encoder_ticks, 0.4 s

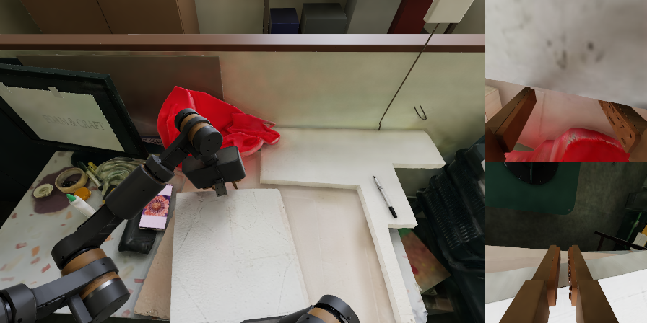R joints 107 -133 43 103 -19 -114 29, 265 3 58, -10 38 -92, -12 91 39, 6. L joints -153 -112 133 -73 -14 101 121, 626 65 64, 5 -19 -98, -13 97 -19, 48. Base. Camera 271 -1 646, 61 3 -79, 1 -100 -3
3270,539,2532,3221,1835,754,2383,6,307,776,3556,1223,1884,3199,3425,48,0,0,2048

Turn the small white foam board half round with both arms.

3266,557,2543,3202,1848,789,2383,4,320,778,3559,1240,1892,3172,3433,48,0,0,2048
